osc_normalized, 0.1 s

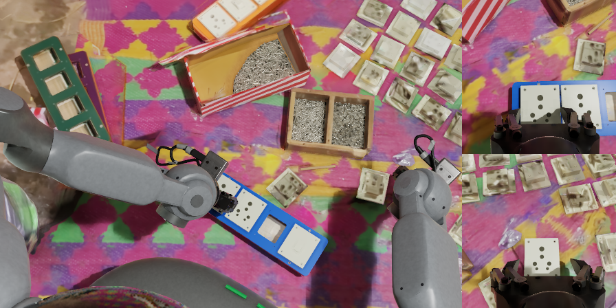R 616 -182 55, 40 -9 -91, -21 -98 0, 83. L 357 184 66, 28 0 -96, 0 -100 0, 64. Camera 118 -9 1304, 25 17 -95, 55 -83 0

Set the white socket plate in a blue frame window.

[0.000, 0.000, 0.000, 0.000, 0.000, 0.000, -0.72, 0.002, -0.001, 0.002, 0.000, 0.000, 0.000, -0.65]
